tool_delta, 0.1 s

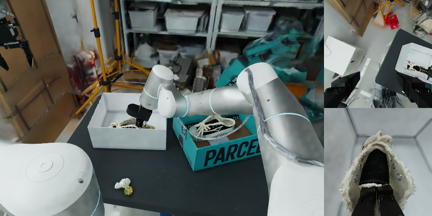R -133 784 794, -38 92 2, 4 0 100, 0. L -579 405 775, 3 100 1, 96 -3 28, 84. Camera 830, 0 63 78, 100 0 0

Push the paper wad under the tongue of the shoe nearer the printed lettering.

R515500507500502500500 L500500500
